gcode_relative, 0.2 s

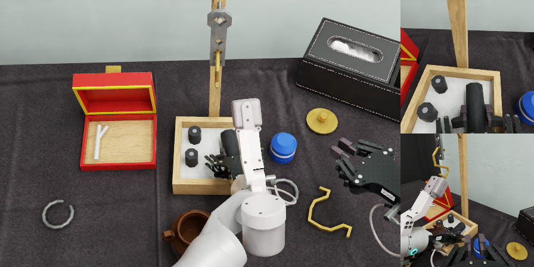R 498 -198 190, 73 67 -14, 68 -73 0, 13. L 581 -45 42, 82 12 -56, 14 -99 1, 30. Camera 89 13 838, 56 0 -83, 1 -100 0

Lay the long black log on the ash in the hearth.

T1 G91 G1 X0.0 Y0.0 Z0.0 A0.0 B0.0 C0.0 S13.0
T2 G91 G1 X-0.4 Y-1.6 Z0.6 A0.0 B0.0 C0.0 S0.0
